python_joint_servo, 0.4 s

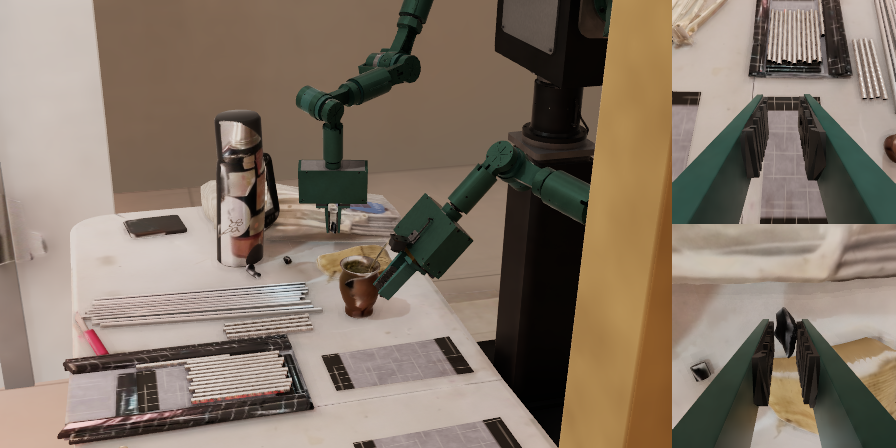R joints -58 104 83 -50 -17 93 135, 399 -152 70, -6 -23 -97, -97 25 0, 16. L joints 74 62 -38 -109 10 80 -72, 431 352 175, 67 0 -74, 1 -100 0, 21. Camera 853 1692 915, -22 -89 -41, -97 24 0
right.servo_j([-1.009, 1.818, 1.442, -0.873, -0.290, 1.626, 2.356])
right.gripper.move(0.016)
left.servo_j([1.298, 1.089, -0.668, -1.902, 0.170, 1.403, -1.251])
left.gripper.move(0.021)

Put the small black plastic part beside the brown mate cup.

right.servo_j([-1.087, 1.813, 1.335, -1.044, -0.246, 1.672, 2.175])
right.gripper.move(0.000)
